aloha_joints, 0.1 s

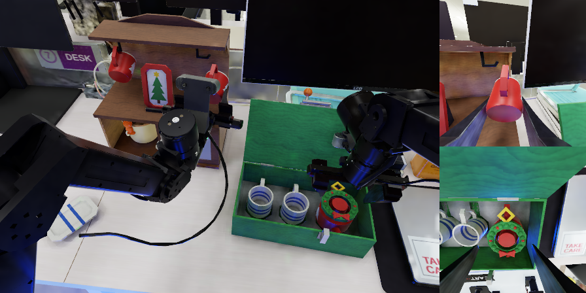R joints 16 103 85 -63 3 20, 352 -208 105, 13 0 -99, -7 -100 -1, 82. L joints -30 118 64 62 -19 2, 519 76 208, 98 -17 12, -17 -99 0, 54. Camera -17 -6 607, 68 8 -72, 12 -99 0
[-0.520, 2.057, 1.109, 1.076, -0.339, 0.040, 0.61, 0.284, 1.803, 1.478, -1.108, 0.048, 0.352, 0.94]

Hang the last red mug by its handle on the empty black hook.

[-0.522, 2.060, 1.111, 1.106, -0.341, 0.043, 0.49, 0.284, 1.803, 1.478, -1.108, 0.048, 0.352, 0.94]
